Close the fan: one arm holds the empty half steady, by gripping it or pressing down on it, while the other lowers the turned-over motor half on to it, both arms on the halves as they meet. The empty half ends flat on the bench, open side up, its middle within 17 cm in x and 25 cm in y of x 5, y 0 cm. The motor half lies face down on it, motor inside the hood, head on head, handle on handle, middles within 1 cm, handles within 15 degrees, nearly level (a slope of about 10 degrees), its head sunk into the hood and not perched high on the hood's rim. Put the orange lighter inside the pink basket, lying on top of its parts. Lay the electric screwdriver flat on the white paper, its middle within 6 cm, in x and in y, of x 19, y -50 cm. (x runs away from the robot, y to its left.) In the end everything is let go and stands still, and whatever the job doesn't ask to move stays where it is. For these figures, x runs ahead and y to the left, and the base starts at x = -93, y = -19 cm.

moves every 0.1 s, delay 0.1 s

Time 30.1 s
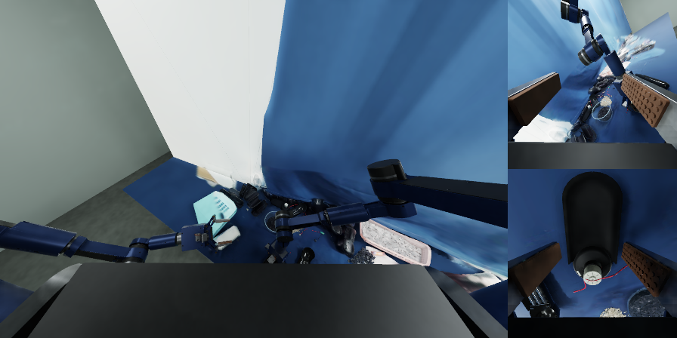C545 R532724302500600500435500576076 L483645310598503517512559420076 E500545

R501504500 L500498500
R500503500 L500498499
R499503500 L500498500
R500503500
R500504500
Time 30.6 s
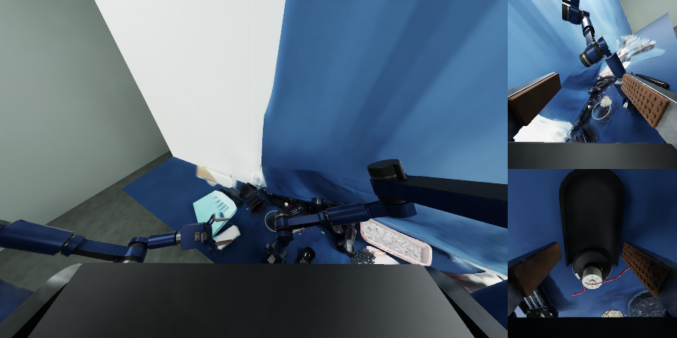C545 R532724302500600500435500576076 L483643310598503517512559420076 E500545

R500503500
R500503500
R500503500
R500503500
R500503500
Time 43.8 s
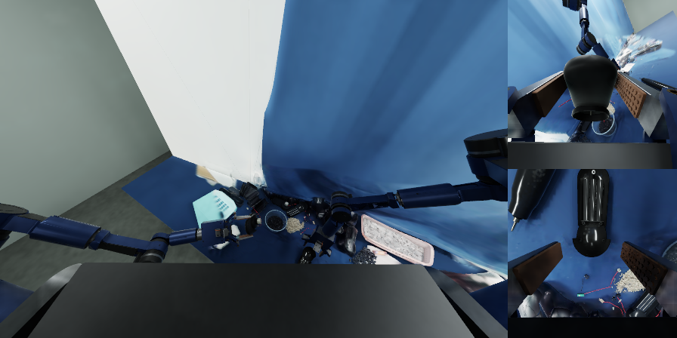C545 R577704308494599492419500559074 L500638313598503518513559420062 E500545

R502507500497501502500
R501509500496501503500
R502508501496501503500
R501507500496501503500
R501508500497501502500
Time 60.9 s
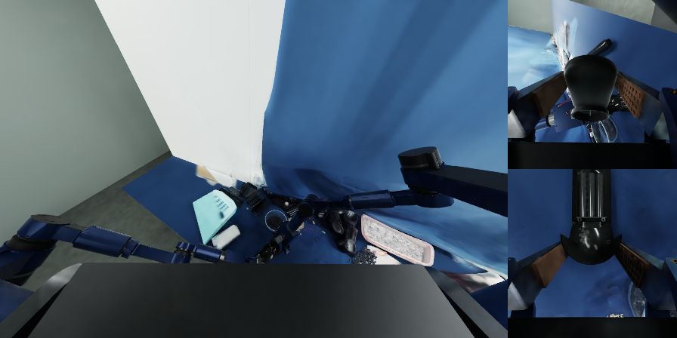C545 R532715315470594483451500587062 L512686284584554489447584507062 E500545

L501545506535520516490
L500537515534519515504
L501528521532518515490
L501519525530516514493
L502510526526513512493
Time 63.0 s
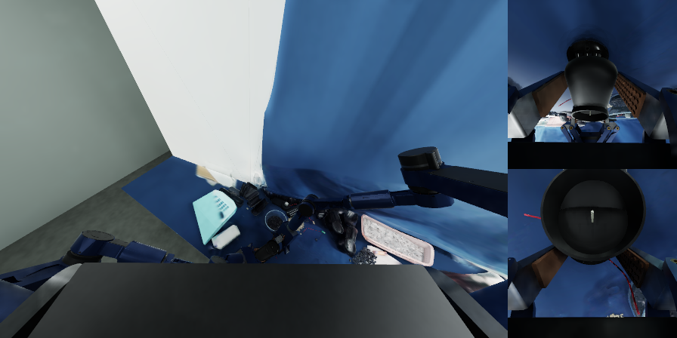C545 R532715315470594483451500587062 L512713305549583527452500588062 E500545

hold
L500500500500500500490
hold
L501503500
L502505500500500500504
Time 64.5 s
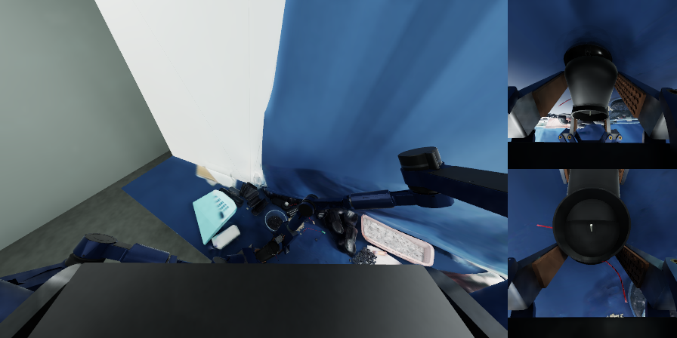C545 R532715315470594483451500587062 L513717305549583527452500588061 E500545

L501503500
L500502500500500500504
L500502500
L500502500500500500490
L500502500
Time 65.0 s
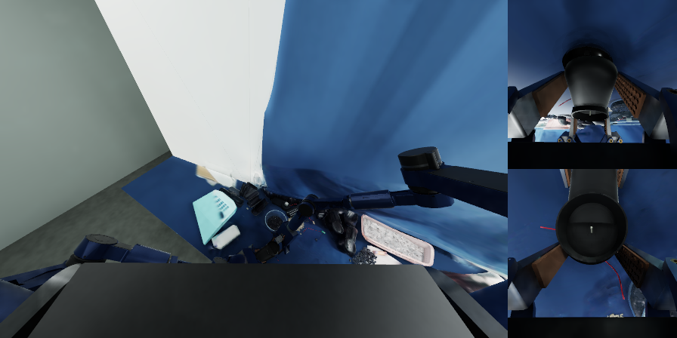C545 R532715315470594483450500587062 L513718305549583527452500588062 E500545

L500502500
L500502500500500500504
L500503500
L500503500500500500490
hold
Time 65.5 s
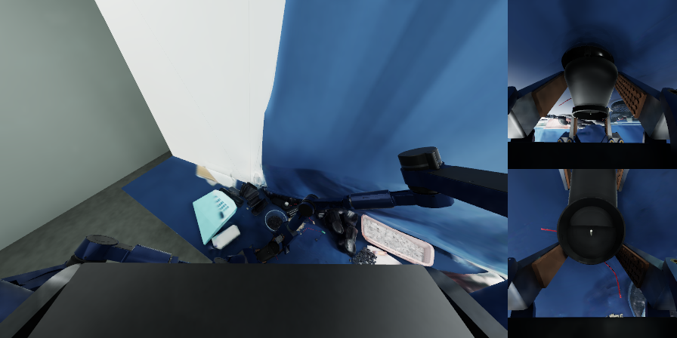C545 R532715315470594483450500587062 L513719305550582528452499588062 E500545

hold
hold
hold
hold
R499501500500500500514 L500501500500500500514
R499501500500500500514 L500501500500500500514
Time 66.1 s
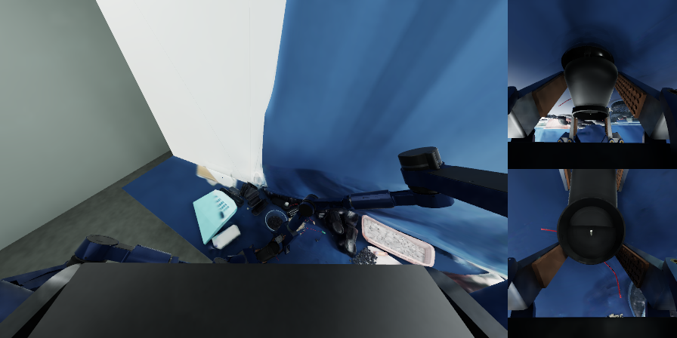C545 R532715315470594483450500587063 L514719305550582528452499588062 E500545

R500500500500500500511 L500501500500500500511
hold
hold
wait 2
R500495500 L498495499
R501490500 L497490498
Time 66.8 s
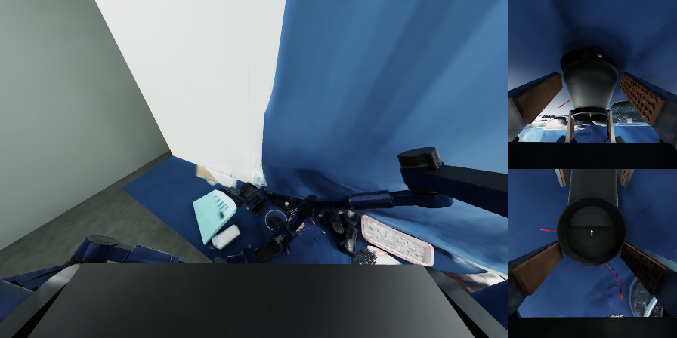C545 R531715314470594483450500587074 L513719306549583528452499588073 E500545

R502488502 L497488498
R503488502 L496488498
R503488502 L496489499
R502488502 L497489499
R502488502 L497488498
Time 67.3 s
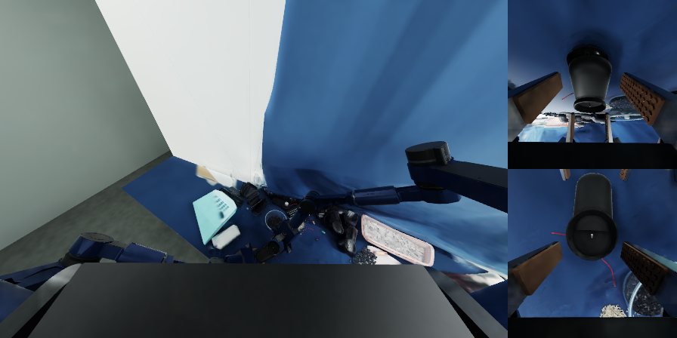C545 R532709315470594483450500587074 L511714304549583528452499587073 E500545

R502488502 L497488498
R502489502 L497489499
R503489502 L497489499
R503488502 L496488498
R502488502 L496488498
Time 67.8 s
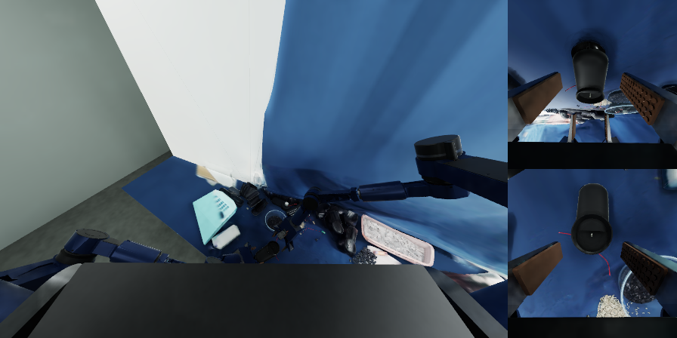C545 R533703316470594483450499587074 L509707303549583528452499587073 E500545

R501492502 L498494499
R501496501
R501498500
R501498501
R501498501
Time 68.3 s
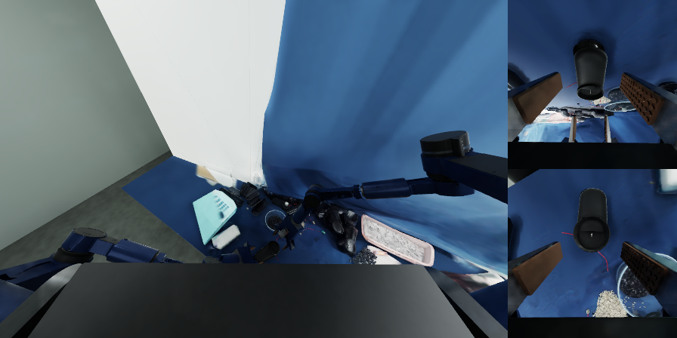C545 R534699316470594483450499587074 L508705303549583528452499587073 E500545

R500498500
R500498500
R500498500
R501498500
R501498501
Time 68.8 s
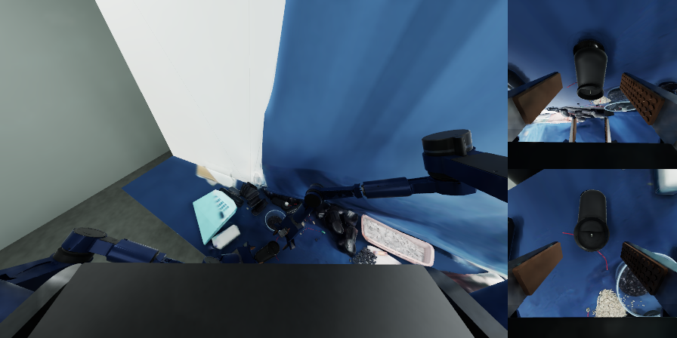C545 R534698316470594483450499587074 L508705303549583528452499588073 E500545

R501498501
hold
hold
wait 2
R504502501
R519505502501501498500
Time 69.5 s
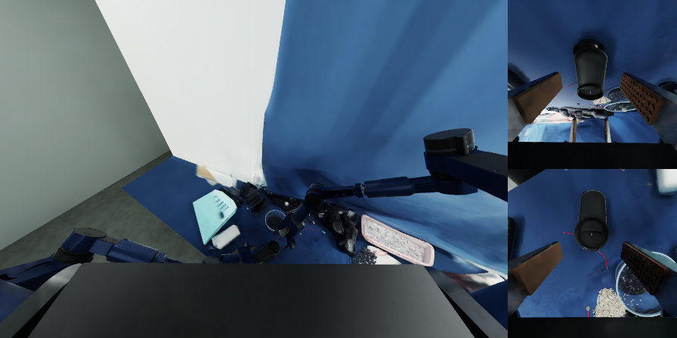C545 R535698316470594483450499587074 L508705303549583528452499588073 E500545

R538509504503502496500
R556512504505502494500
R572513502506503492500
R584512499506503491500
R594508495506502490500
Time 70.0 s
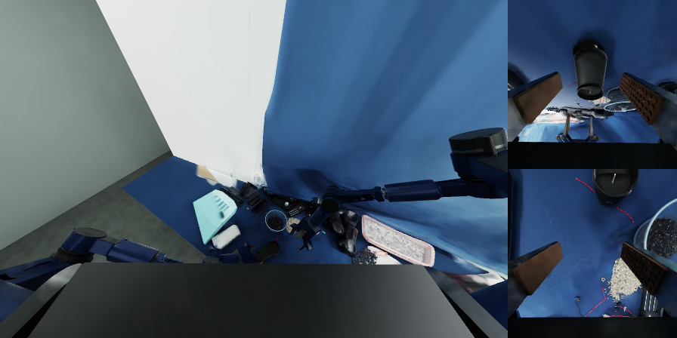C545 R562703317479597492453498588074 L508705303549583528452499588073 E500545

R599502489507501489500
R601496484507501489500
R597489479506500489500
R594482474506499488500
R586477471506498488500
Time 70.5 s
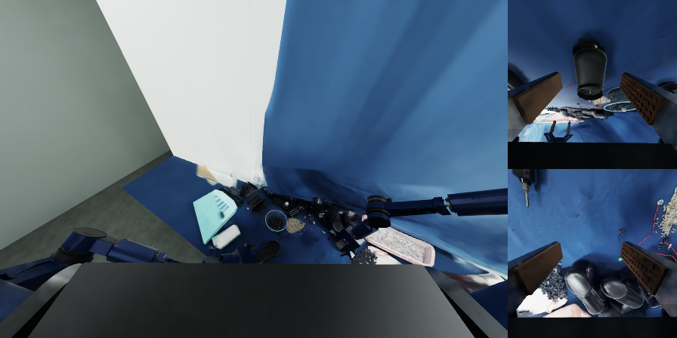C545 R612701310499600505453495588074 L508705303549583528452499588073 E500545

R576473471505496489500
R566470472503496490500
R555470473502496491500
R543472477502496492500
R532476481502497493500
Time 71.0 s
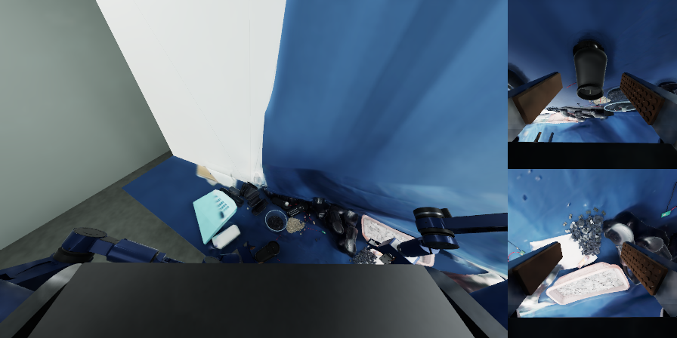C545 R646686295516598513446498584074 L508705303549583528452499588073 E500545

R522482485501497495500
R512490491500498498500
R505496497
hold
hold
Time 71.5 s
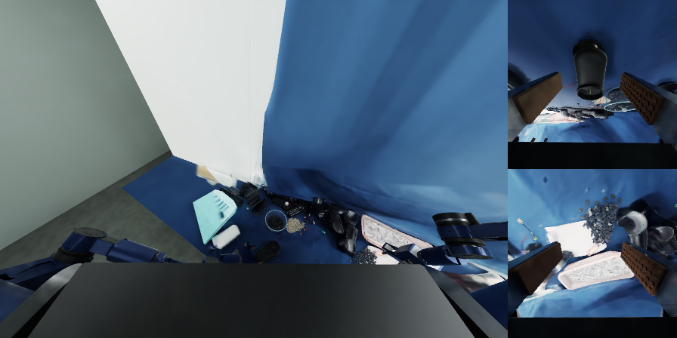C545 R654680290521597515443500582074 L508705303549583528452499588073 E500545

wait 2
R504503497499500498500
R513511491498499494500
R522519487498499490500
R526523487500498487500
R524525492503497486500
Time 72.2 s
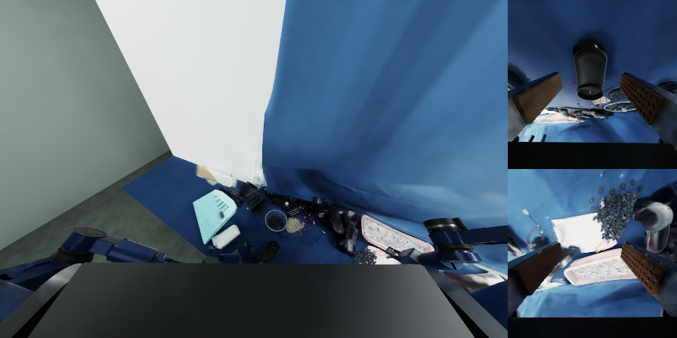C545 R663685287533593514443508582074 L508705303549583528452499588073 E500545

R515523497505498487500
R506519501507498490500
R499515503508498493500
R496509502505499496500
R496504499
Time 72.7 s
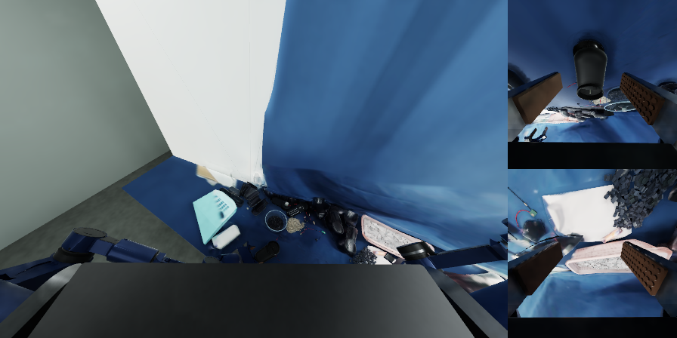C545 R669693288550583525442510581074 L508705303549583528452499588073 E500545

R498501500
hold
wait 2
R502505505502500499500
R505517517506499497500
R504529528510499495500
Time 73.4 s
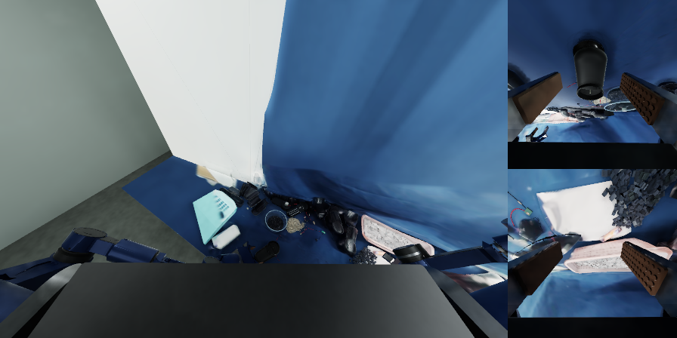C545 R670695290552580528442509581074 L508705303549583528452499588073 E500545

R499533532512499494500
R493530528511498495500
R493520517507499497500
R494509506
R498502501
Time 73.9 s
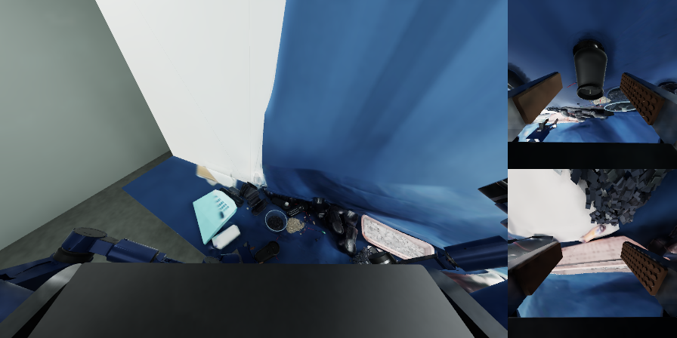C545 R670708303558570542441500581074 L508705303549583528452499588073 E500545

hold
hold
hold
R503504503500500500481
R507507505500500500481
R508508505500500500485
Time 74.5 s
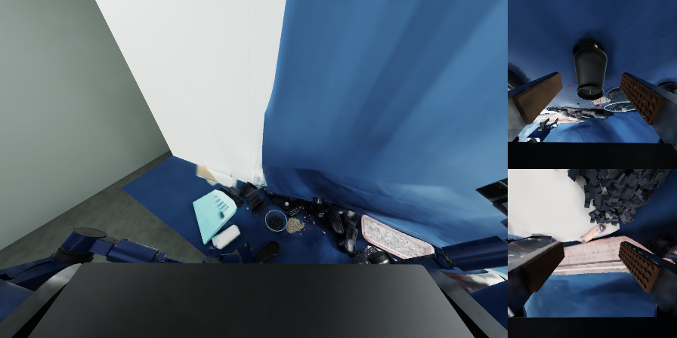C545 R671709304558569542441500581062 L508705303549583528452499588073 E500545

R508508505
R505505504
R504504503
R505506504
R505505503
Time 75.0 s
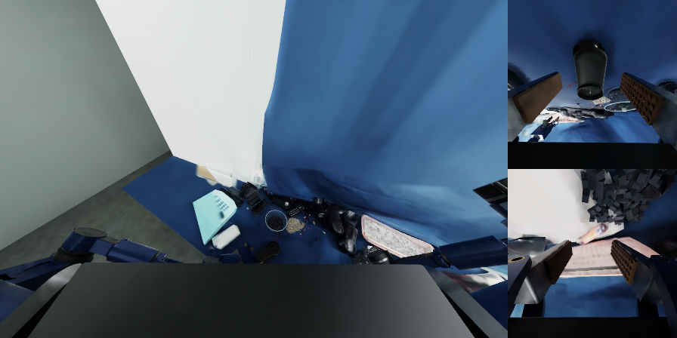C545 R674712306558569543441500581053 L508705303549583528452499588073 E500545

R504504503
R504505503
R504505503
R503504503
R503504502
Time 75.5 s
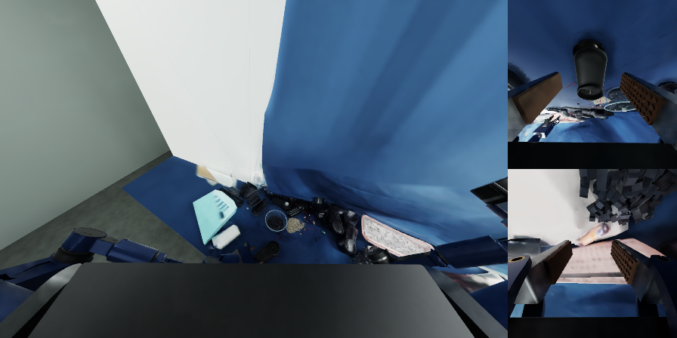C545 R676715308558569543441500581053 L508705303549583528452499588073 E500545

R503504502
R502503502
R502503501
R502503501
R502503502
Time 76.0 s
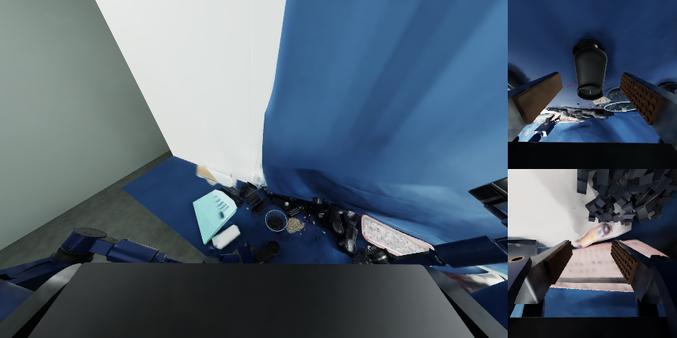C545 R678716309558569543441500581053 L508705303549583528452499588073 E500545

R502502501
R501501501
R501502501
R501502501
R501502501
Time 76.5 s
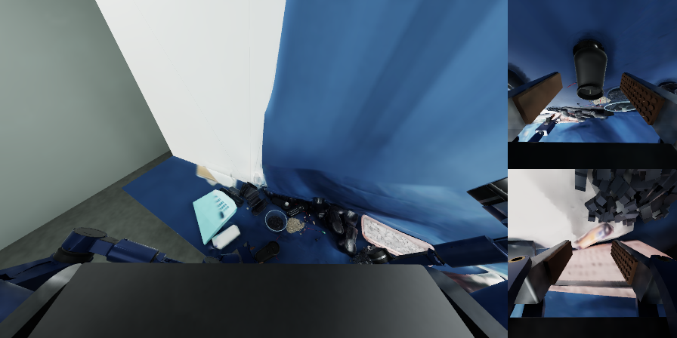C545 R679717309558569543441500581053 L508705303549583528452499588073 E500545

R502502501
R502502501
R501502501
R501502501
R501502501
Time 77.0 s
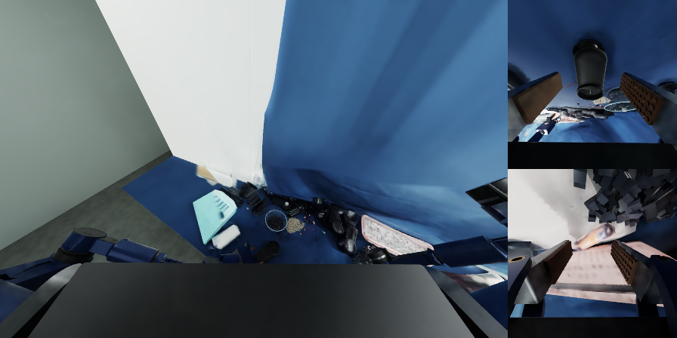C545 R679718310558569543441500581053 L508705303549583528452499588073 E500545

R502501501
R502501501
hold
hold
hold
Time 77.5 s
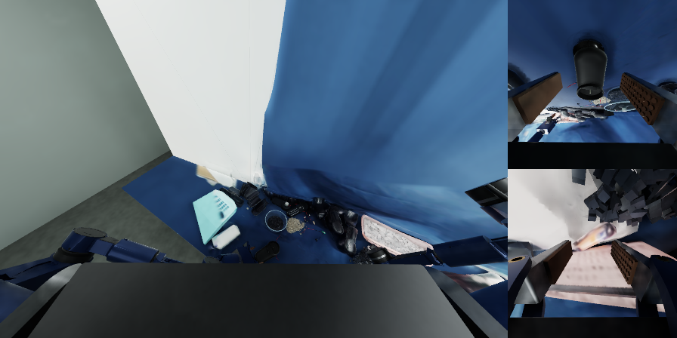C545 R680719310558569543441500581053 L508705303549583528452499588073 E500545

hold
R500501500500500500460
R500501500500500500460
R499500500500500500471
R500500500500499500489
R500500500500499500491
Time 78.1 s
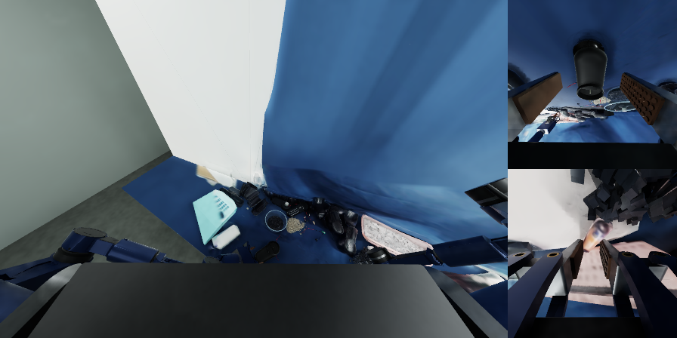C545 R680719310558569543441500581023 L508705303549583528452499588073 E500545

R500500499500500500491
R500501500500500500491
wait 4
R496499495
R492497491
R490497490
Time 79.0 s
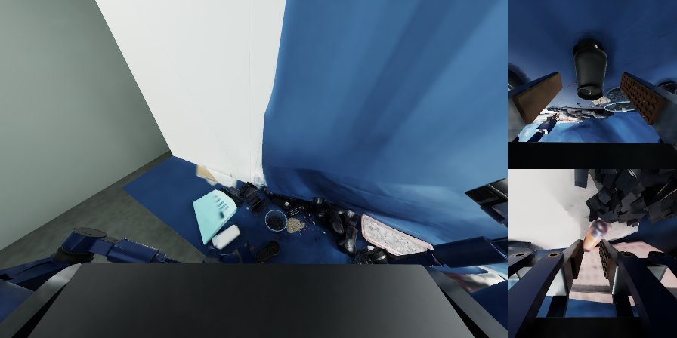C545 R679719309558569543441500581022 L508705303549583528452499588073 E500545

R490497490
R491497490
R491498490
R491498490
R491497490
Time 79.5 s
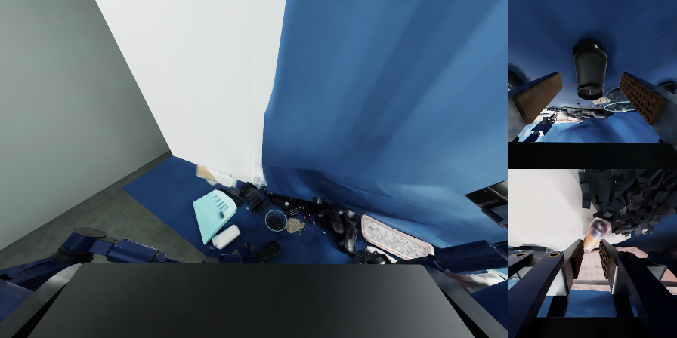C545 R674717304558569543441500581022 L508705303549583528452499588073 E500545

R491497490
R491497489
R491496490
R491494491
R493492493
